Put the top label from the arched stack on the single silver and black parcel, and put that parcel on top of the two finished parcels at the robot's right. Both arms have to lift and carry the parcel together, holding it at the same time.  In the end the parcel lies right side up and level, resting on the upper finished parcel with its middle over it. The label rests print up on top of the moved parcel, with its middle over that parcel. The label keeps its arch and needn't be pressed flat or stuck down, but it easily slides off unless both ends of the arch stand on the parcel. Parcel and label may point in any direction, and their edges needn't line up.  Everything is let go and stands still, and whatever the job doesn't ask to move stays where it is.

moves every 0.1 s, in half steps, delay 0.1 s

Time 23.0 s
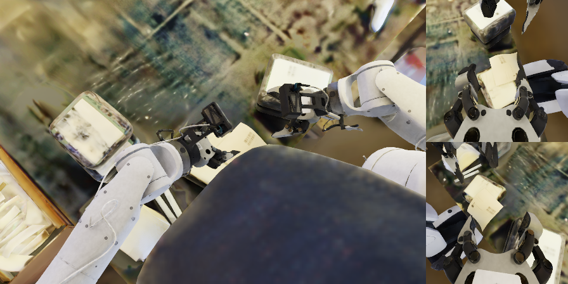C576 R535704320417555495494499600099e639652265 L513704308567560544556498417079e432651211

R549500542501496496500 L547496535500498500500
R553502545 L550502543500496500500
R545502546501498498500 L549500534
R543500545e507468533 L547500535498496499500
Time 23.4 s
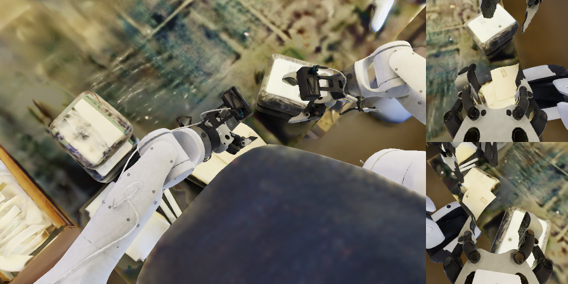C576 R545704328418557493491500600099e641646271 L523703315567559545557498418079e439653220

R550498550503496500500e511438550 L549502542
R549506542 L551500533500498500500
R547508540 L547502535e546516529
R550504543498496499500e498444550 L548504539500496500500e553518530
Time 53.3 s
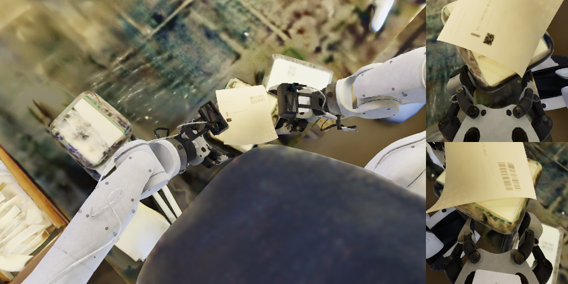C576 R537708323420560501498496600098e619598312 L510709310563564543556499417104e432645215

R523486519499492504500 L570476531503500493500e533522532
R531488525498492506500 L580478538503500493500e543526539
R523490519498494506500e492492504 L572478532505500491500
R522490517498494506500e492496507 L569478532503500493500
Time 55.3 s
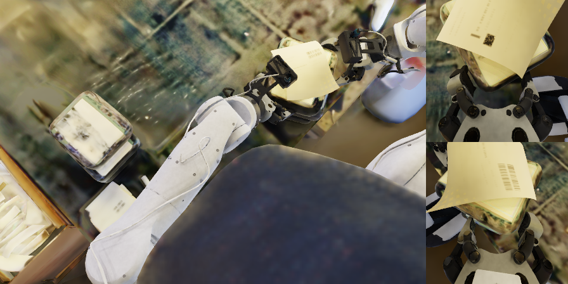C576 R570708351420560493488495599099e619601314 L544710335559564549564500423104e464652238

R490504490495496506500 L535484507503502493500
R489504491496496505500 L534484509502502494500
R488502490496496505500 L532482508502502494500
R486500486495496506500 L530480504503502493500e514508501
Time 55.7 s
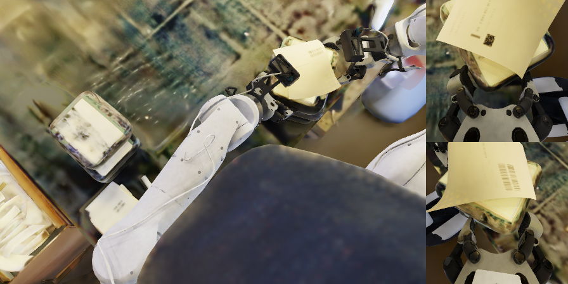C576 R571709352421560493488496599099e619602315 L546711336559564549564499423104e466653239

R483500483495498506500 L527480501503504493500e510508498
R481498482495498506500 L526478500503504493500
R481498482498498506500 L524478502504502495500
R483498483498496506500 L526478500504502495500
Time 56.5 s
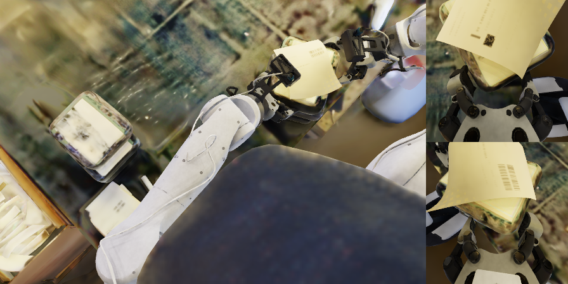C576 R572709352420560493488496599099e619603315 L546712336559564549564499423104e467654238

R481498485496496505500 L524476502503502493500
R481498485496496505500 L524476502505502494500
R481508485496498505500 L524482502505502494500
R481518485496498505500 L524490502503504493500
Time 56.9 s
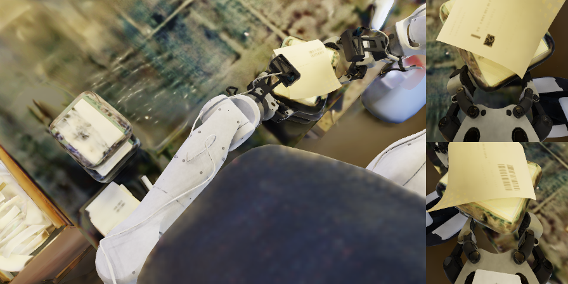C576 R571710352421560493488496599099e619604315 L546712336559564549564500423104e467654238

R481522485495498506500 L524492502503504493500
R483522486498496506500 L526490503503502493500
R484518485498496506500 L529486502503502493500
R484512485496498505500 L526484503503502493500
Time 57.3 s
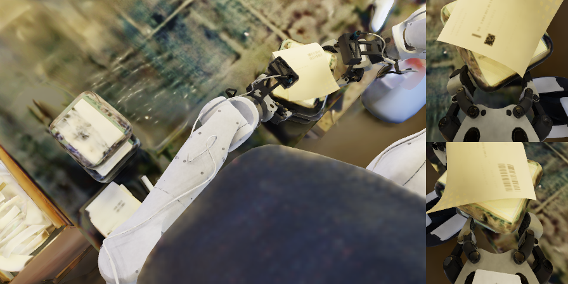C576 R571714352420560493488496599099e620607316 L546715336559564549564499423104e468654238

R484512485496498505500 L526484503505502494500
R484514485496498505500 L526484503505502494500
R483510483496496505500 L526482503503502493500
R483508483498496503500 L526484503503502493500
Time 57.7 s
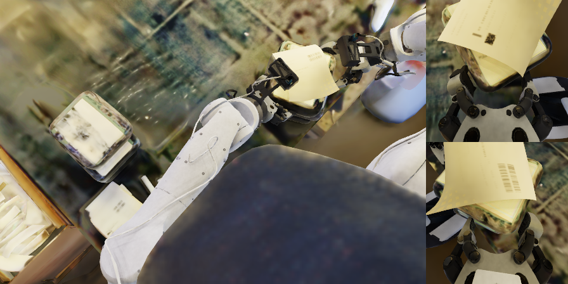C576 R571716352420560493488496599099e620609316 L546716336560564549564499423104e469655238

R483510483 L526484503503502493500
R483508483496498505500 L524484502502502494500
R483504483496498505500 L524482502502502494500
R483502483496496505500 L524480502504502495500
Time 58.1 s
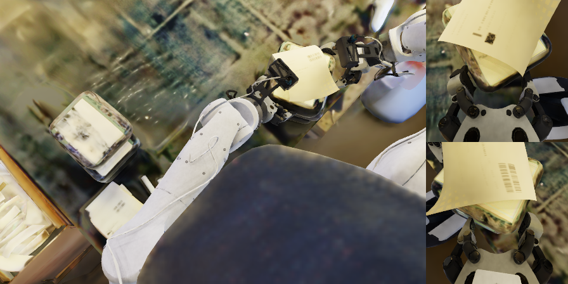C576 R571717352420560493488496599099e620609316 L546716336560564549564499423104e469655238

R481502482496496505500 L523480503504502495500
R481502482496498505500 L524480502502502494500
R481502482496498505500 L524480502502502494500
R481502482495496506500 L523480503503502493500
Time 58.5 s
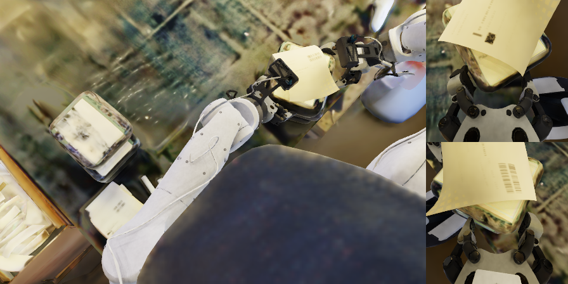C576 R572717352421560493488495599099e620610316 L546716336560564549564499423104e469655238

R481500482495496506500 L523480503503502493500
R481500482496498505500 L523480503504502495500
R481500482496498505500 L523480503504502495500
R482500481496496505500 L524480502504502495500
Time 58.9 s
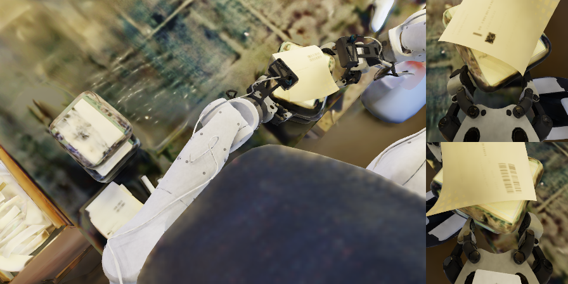C576 R572717352420560493488496599099e620610317 L546716336560563549564499423104e469655238

R482500481495496506500 L524480502502502494500
R481500482495496506500 L524480502502502494500
R481500482496498505500 L522480502504502495500
R481498482496498505500 L522480502504502495500
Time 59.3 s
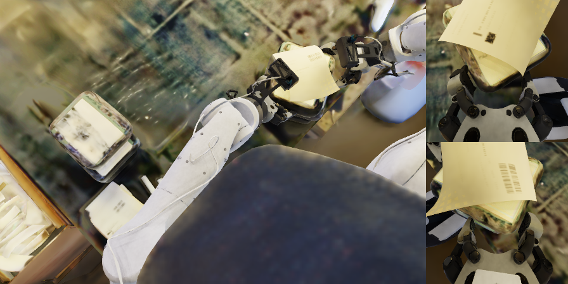C576 R572717352420560493488496599099e620610317 L546716336560564549564499423104e469655238

R482498481496498505500 L523480500504502495500
R481500479495496506500 L522480502502502494500
R481500479495496506500 L522480502502502494500
R479500481495498506500 L522480502502502494500
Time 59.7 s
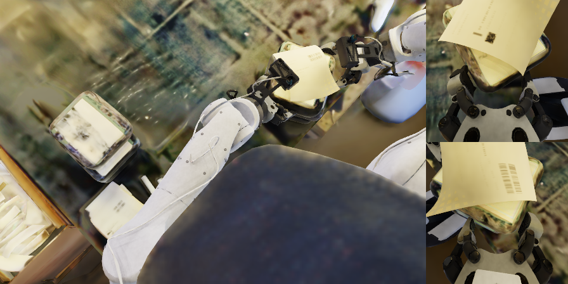C576 R572717352420560493488495599099e620610316 L546716336560564549564499423104e469655238

R481500482496498505500 L522480502504502495500
R481500482496498505500 L522482502504502495500
R487498484495496506509 L516486500502502494508
R493496489495496506500 L511490499502502494500
R499496494496498505514 L501492496504502495514
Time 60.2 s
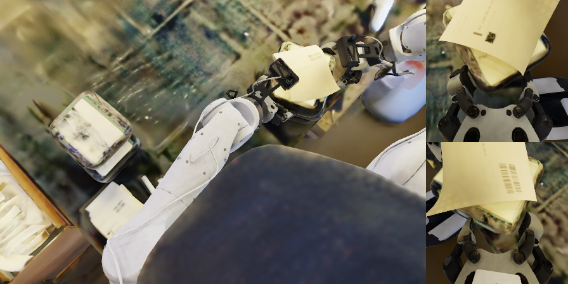C576 R572717352420559492487496599100e620610317 L547716336560563549564499423104e468655238

R507496501 L492496494
R527494511 L474496487
R543494519501500498496 L455496482500500500495
R552484521 L444480483500498500495
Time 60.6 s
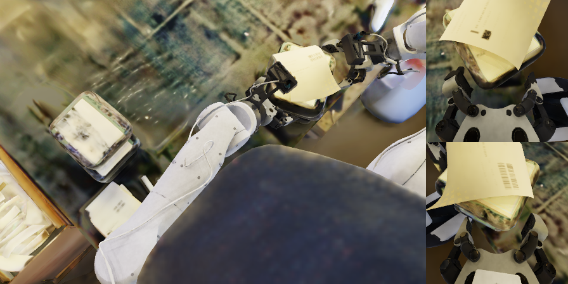C576 R575715353418557490486497599112e620611317 L544715333563561549562498422116e463655235

R555472524 L444466481
R551470523 L451464484
R543472519 L456470488e462500477
R527484511 L473482496e481506485
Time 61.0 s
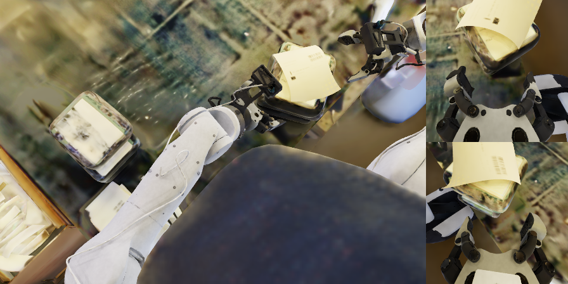C576 R584709357418557490486498599109e620610317 L535708329562561549563498422113e455655232

R513496506 L489494501
R504502501
R504502501 L495502503
R504502501 L493502502
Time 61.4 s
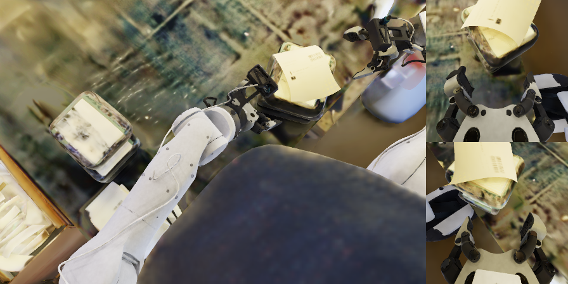C576 R585708357419558490486497599109e620609317 L534707329562561549563498422113e453655230

R504500501 L493502502
L495500503
L496500502
hold
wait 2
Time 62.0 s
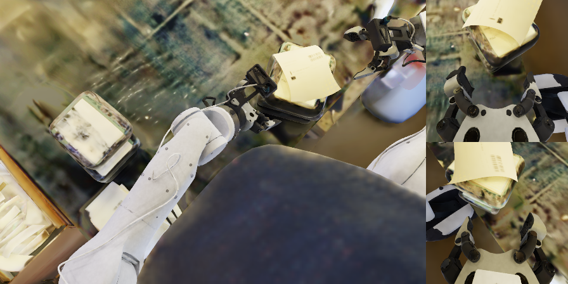C576 R586708357419558490486497599109e620609317 L534707329562561549563498422113e453655230

hold
hold
hold
hold
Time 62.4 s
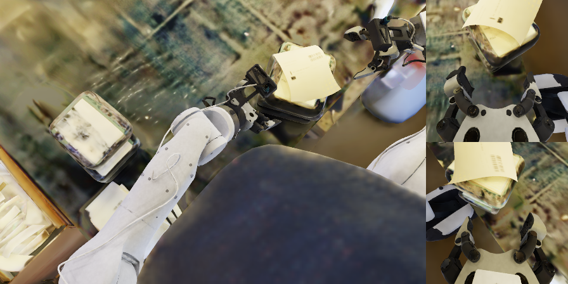C576 R586708357419558491486497599109e620609317 L534707329562561549563498422113e453655230

hold
hold
hold
hold
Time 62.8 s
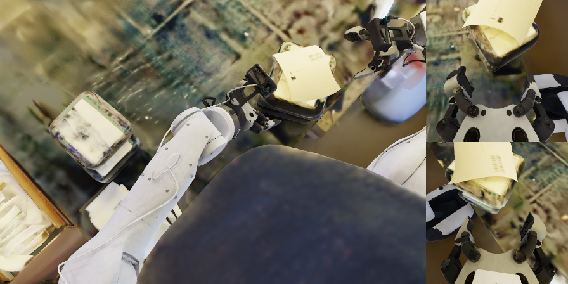C576 R586708357419558491486497599109e620609317 L534707329562561549563498422113e453655230

hold
hold
hold
hold
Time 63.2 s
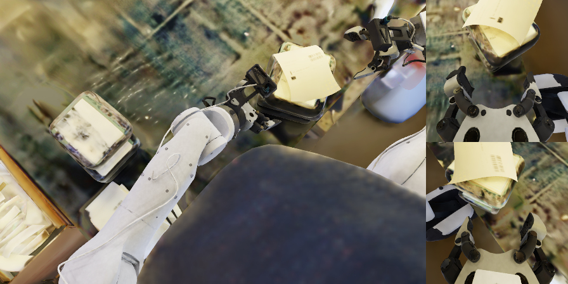C576 R586708357419558491486497599109e620609317 L534707329562561549563498422113e453655230

done
